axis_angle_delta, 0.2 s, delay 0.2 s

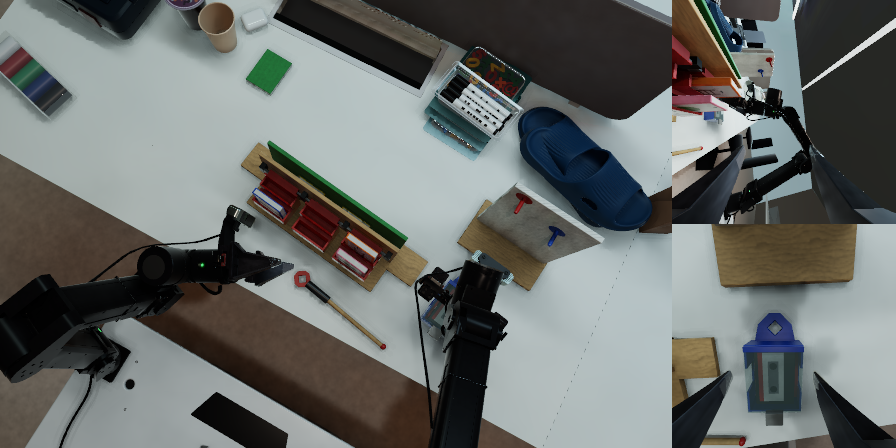R 420 -245 60, 27 -4 -96, -16 -99 0, 87. L 306 65 208, 47 -86 20, -10 17 98, 72. Camera 248 -73 1126, 17 10 -98, 48 -87 0

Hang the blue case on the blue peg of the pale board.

right position: -0.2 0.0 0.1; rotation: 0.02 0.83 0.56 0.5; gripper: 8.8
left position: 0.0 0.0 0.0; rotation: -0.50 -0.53 0.68 0.1; gripper: 7.3
